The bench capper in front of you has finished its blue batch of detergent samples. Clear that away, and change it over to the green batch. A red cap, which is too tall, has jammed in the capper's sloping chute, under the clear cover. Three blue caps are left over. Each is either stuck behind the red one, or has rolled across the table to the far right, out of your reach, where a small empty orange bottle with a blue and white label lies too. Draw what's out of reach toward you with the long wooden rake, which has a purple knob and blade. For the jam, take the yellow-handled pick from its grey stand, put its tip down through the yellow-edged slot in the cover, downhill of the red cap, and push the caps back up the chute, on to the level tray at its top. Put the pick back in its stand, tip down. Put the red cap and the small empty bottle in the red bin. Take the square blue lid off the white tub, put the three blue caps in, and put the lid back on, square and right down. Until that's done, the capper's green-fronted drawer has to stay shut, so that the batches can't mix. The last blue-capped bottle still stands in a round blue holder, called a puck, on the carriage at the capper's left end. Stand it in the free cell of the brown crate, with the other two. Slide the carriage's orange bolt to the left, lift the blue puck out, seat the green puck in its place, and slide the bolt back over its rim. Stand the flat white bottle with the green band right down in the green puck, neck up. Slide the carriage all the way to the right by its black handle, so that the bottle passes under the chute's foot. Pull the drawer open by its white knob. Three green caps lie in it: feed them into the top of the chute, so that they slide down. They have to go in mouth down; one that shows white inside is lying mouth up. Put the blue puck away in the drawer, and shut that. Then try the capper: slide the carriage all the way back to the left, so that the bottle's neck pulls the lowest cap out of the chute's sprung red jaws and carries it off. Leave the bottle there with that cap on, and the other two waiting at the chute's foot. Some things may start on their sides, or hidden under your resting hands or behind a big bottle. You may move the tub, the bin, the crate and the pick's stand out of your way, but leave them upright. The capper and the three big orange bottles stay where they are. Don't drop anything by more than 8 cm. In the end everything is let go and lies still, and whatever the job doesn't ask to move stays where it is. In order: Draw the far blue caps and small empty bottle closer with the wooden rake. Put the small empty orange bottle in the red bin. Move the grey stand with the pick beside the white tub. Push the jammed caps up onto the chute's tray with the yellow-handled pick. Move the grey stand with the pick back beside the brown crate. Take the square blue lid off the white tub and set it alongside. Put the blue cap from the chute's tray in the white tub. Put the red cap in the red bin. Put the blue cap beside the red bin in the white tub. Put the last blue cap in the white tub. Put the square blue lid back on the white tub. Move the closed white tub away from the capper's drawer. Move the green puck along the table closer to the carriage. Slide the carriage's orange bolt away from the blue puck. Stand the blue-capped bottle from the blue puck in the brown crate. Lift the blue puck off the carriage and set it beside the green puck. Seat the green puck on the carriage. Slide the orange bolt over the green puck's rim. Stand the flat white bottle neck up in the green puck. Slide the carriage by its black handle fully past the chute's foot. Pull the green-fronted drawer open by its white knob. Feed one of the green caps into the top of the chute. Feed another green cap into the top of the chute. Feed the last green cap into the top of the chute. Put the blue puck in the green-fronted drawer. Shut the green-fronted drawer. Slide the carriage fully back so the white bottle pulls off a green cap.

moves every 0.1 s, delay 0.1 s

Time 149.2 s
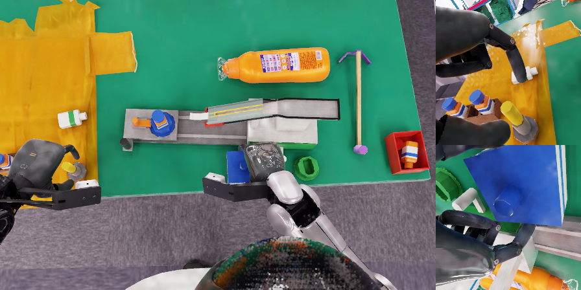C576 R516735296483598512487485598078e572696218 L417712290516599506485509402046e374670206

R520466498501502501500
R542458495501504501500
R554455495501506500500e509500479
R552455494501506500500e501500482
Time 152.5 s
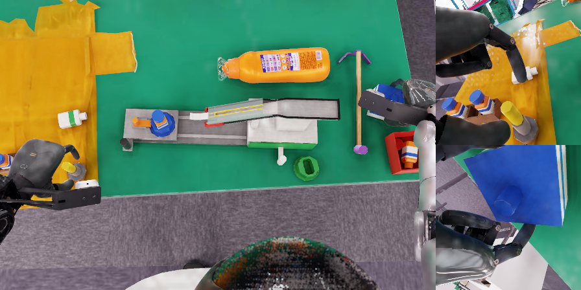C576 R613737339488597519522484596080e604678251 L417712290516599506485509402046e374670206

R500499501500500500517
R501499501499500500513
R501478501499500500507
R502456500
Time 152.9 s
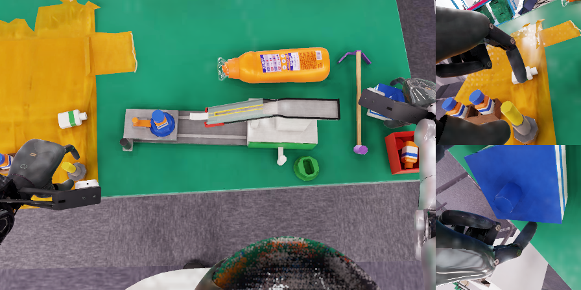C576 R613735340488598518522485596095e604678250 L417712290516599506485509402046e374670206

R483470483502488495496
R460494465501475491500
R449509454498470490494
R451506455499471489495
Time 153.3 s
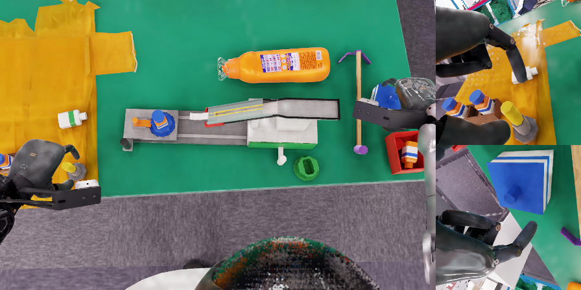C576 R602725331491598517498482598094e609681239 L417712290516599506485509402046e374670206

R451505456499471489493
R450505456499470489495
R451504457500470489493
R450504457500471489495
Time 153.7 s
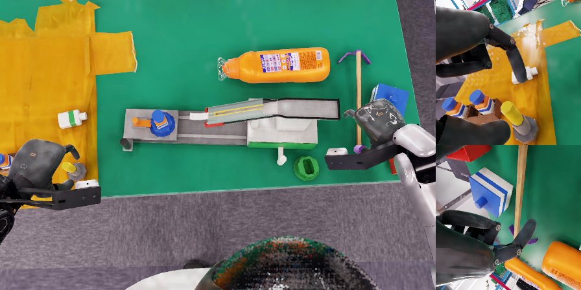C576 R581726313500599516454486587084e614681230 L417712290516599506485509402046e374670206

R450504458499471490493
R449503458499470490495e511489509
R465505472500477492500e511488515
R482508485500484494500
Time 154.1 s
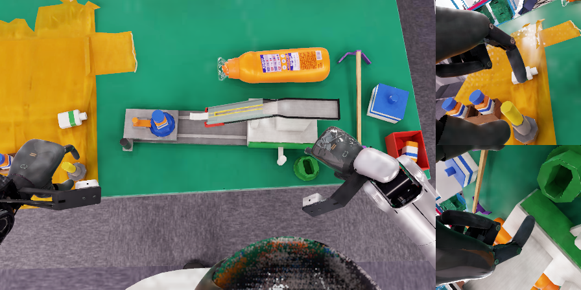C576 R561728296507598517421495561075e618679229 L417712290516599506485509402046e374670206

R494505495501493496500
R499501499
hold
hold
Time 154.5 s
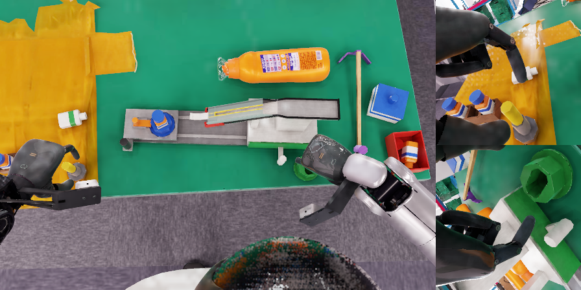C576 R558729293509598519415498552075e618678232 L417712290516599506485509402046e374670206

hold
R498512506
R495524513500501500500
R495524509
R497518503e499497511
R500513500e504493511
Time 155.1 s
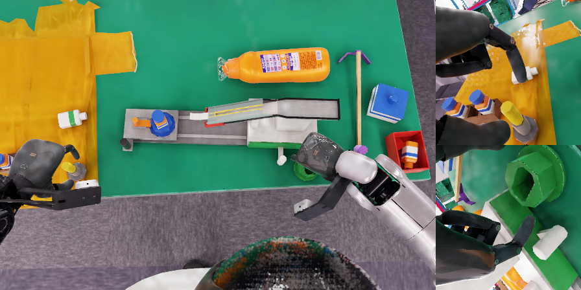C576 R556737296509598519415497553075e614680234 L417712290516599506485509402046e374670206

R504509501
R502504501500500500471
R501502500499500500471
R500500500499500500492
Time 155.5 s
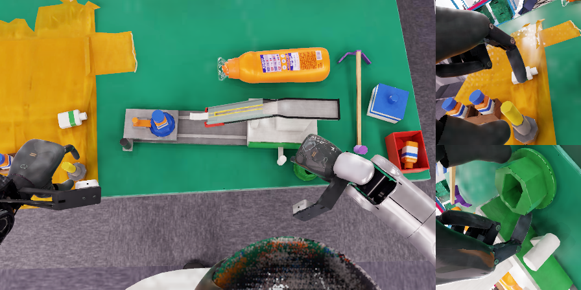C576 R556740296509598519415498553051e615678237 L417712290516599506485509402046e374670206

hold
hold
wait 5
R500497499501501500500
R500493499502501499500
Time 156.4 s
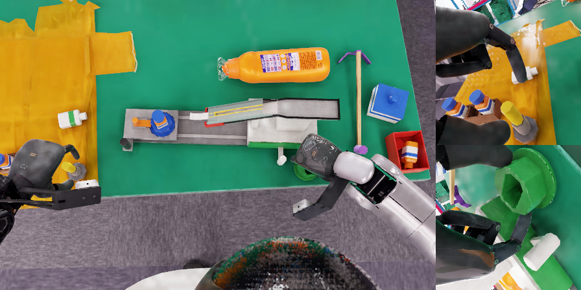C576 R556740296509598519415498553048e615678237 L417712290516599506485509402046e374670206

R500485499
R501479501
R502464501501502500500e515485504
R502451500501504500500e517483504
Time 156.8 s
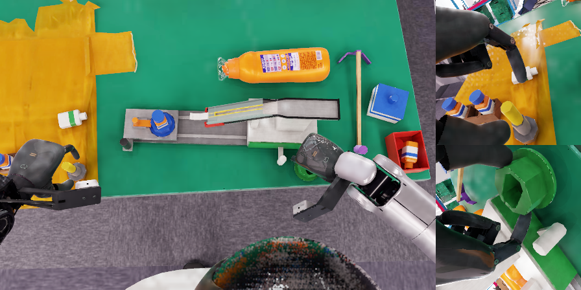C576 R556733295510598519416498554048e617677237 L417712290516599506485509402046e374670206

R482464501502504500500
R461482502502505500500
R444494499500504501500
R439499499501504502500
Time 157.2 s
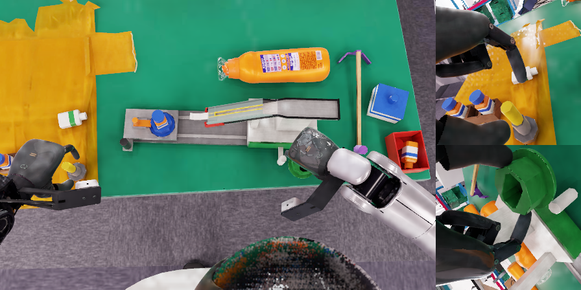C576 R547722295513597518420499560048e613678240 L417712290516599506485509402046e374670206

R438507499501504502500
R440513499500504501500
R441518498500504501500
R442521498500505501500
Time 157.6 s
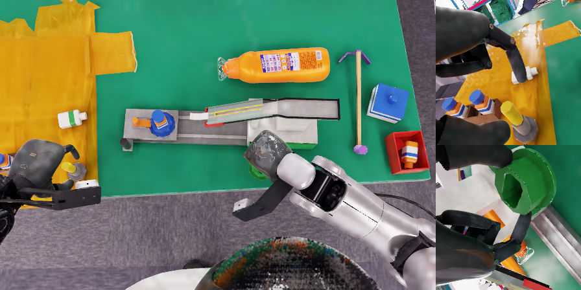C576 R523726294514597519424498565048e593686243 L417712290516599506485509402046e374670206

R450526497499504501500
R458528497499503501500e464501506
R478522499e483497508
R494512501
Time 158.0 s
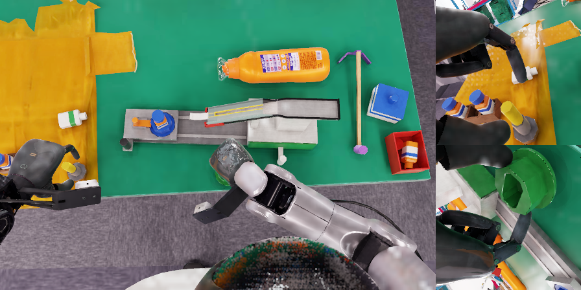C576 R504736292513598517428498570048e576689243 L417712290516599506485509402046e374670206

R501507502
R501505501
R500503501
hold
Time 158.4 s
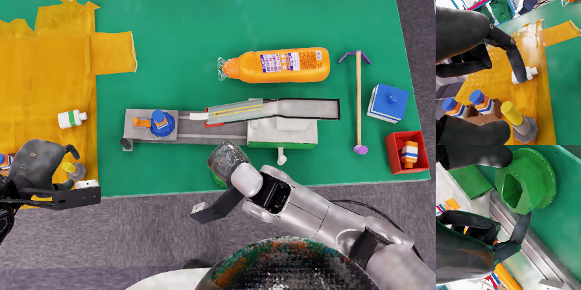C576 R504739293514598517428498570048e575689244 L417712290516599506485509402046e374670206

hold
hold
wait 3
R500499500500500500516 L514506515499508503500
R500499500500500500516 L527512530498516506500
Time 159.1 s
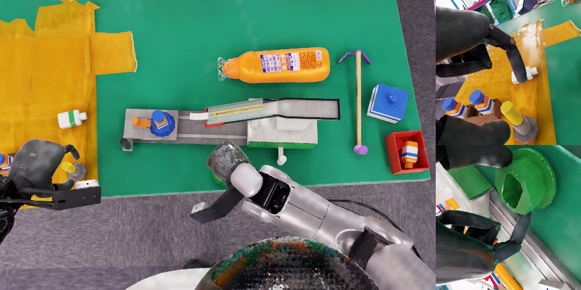C576 R503740293514598517428498570049e574689244 L418713291515599505483508402047e375671209

R500498499500500500515 L537513545499522507500
R500497499500500500511 L542514551498524507500
R500480499500500500506 L545513554498525508500
R500463499 L545513554498525508500
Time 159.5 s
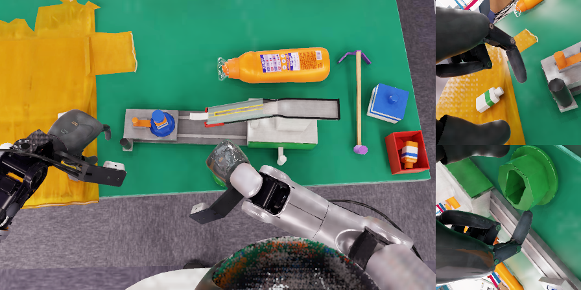C576 R503738292514598517428498569063e576689244 L432721307504600496452499412047e383674234

R526463501498504506496 L536508543499519506500
R553471500495507511500 L526504531500513504500
R570479499493509511495 L513502516500507502500
R568478498494508512500 L506499505e501490511
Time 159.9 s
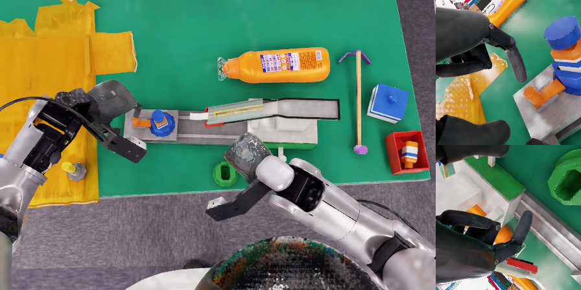C576 R516723292504599511433495574062e587688241 L444725322495600494432492427047e397671257

R568477498494508512494 Le494491505
R569477498493509511495 L497500501
R554483498495507508500
R539489499497505505500
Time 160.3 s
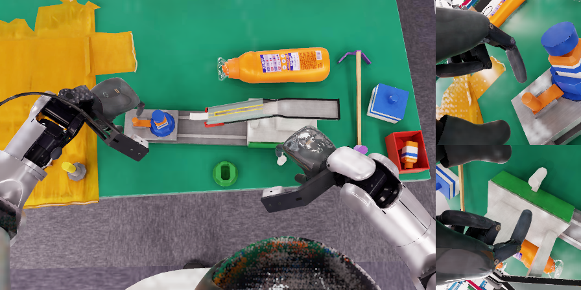C576 R542714293487599501442491581055e608685232 L445725323495600494431492428047e397669259

R519495498498502503500
R507499500 Le497496502
Le497496502
L498499502
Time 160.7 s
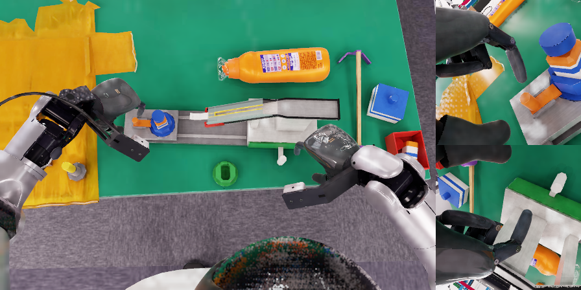C576 R549712293483599500445491583055e613682229 L445725323495600494431492428047e397668259

hold
hold
hold
hold
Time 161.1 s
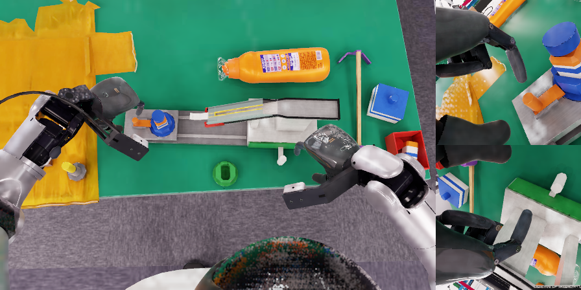C576 R549712293483599500445491583055e613682229 L445725323495600494431492428047e396668260

hold
hold
L502511503500500500486
L505521506500500500486
